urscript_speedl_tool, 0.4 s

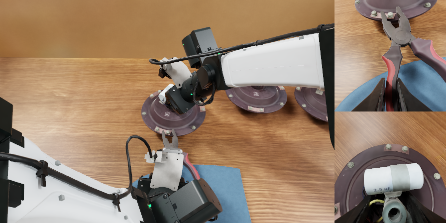R 12 443 441, -44 79 43, 69 -2 73, 38. L -13 491 244, 1 58 82, 99 10 -8, 15. Camera 531, -1 74 67, 100 1 0

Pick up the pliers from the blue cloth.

speedl(in_tool([0.000, 0.000, 0.000, 0.00, 0.00, 0.00]), a=5) # right
rq_move(169) # right
speedl(in_tool([0.000, 0.000, 0.000, 0.00, 0.00, 0.00]), a=5) # left
rq_move(157) # left
